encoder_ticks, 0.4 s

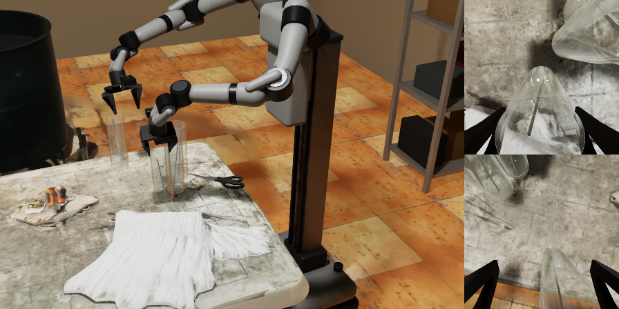R joints -53 41 -48 -74 3 4 -76, 576 -173 252, -6 43 -90, 99 14 0, 84. L joints -45 33 -48 -90 -15 27 -77, 550 89 209, -7 -27 -96, -99 14 3, 63. Torso joints 707. Base. Camera 1036 1646 1120, -37 -78 -50, -90 43 0
1445,2511,1499,1210,2087,2094,1182,84,1542,2423,1507,1022,1877,2359,1166,63,707,0,0,2048

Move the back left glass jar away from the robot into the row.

1440,2632,1374,896,2241,2282,1363,89,1515,2252,1582,1267,1798,2316,1140,46,707,0,0,2048
